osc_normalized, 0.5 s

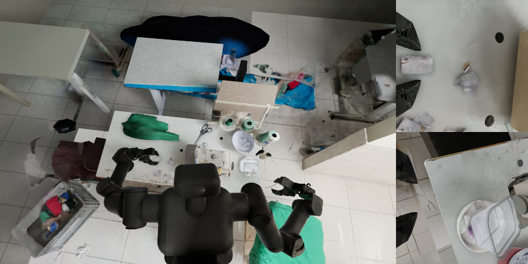R 112 -510 115, 19 36 -91, 89 -45 1, 47. L 331 289 9, 0 -50 -87, -100 -1 0, 47. Camera 16 -14 1451, 34 0 -94, -2 -100 -1

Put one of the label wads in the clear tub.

[0.000, 0.000, 0.000, 0.000, 0.000, 0.000, 0.02, 0.002, -0.002, -0.017, 0.000, 0.000, 0.000, 0.02]
